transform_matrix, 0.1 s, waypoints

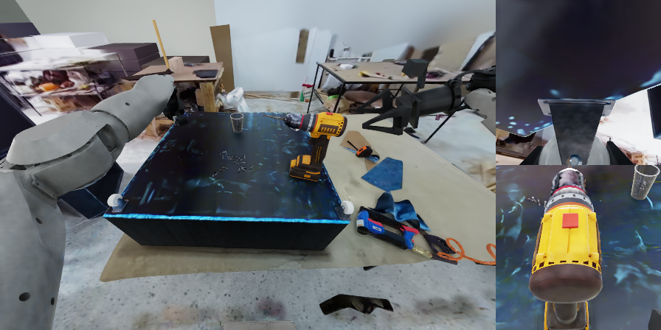R 550 -259 250, 31 85 -44, 94 -34 0, 89. L 912 430 76, 47 25 -85, -60 79 -10, 37. Base. Head 0 43. Camera 157 62 450, 72 0 -69, -1 -100 -1
right matrix: 0.152 0.939 0.309 0.550 0.408 -0.344 0.845 -0.259 0.900 -0.002 -0.436 0.250; gripper: 0.089
left matrix: -0.648 -0.600 0.470 0.912 -0.554 0.794 0.249 0.430 -0.522 -0.099 -0.847 0.076; gripper: 0.037
base: 0.000 0.000 0.000
head: 0.000 0.756

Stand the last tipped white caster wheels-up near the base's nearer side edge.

right matrix: 0.156 0.937 0.313 0.551 0.415 -0.350 0.840 -0.259 0.897 -0.001 -0.443 0.249; gripper: 0.090
left matrix: -0.665 -0.560 0.494 0.928 -0.480 0.827 0.292 0.422 -0.572 -0.043 -0.819 0.062; gripper: 0.029
